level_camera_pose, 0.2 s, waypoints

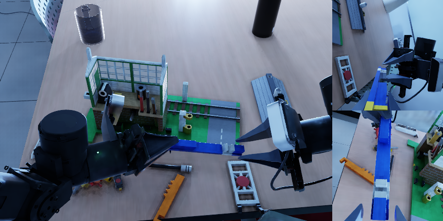R 142 478 373, -92 39 9, -3 -29 96, 30. L 5 450 361, 89 16 43, 29 -93 -24, 17. Camera 601, 0 72 70, 100 0 0
R535620343408539509497471596030 L501612340589516543529407476017

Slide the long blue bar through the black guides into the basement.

R535620343408539510498471596000 L501612340589516543529407476000
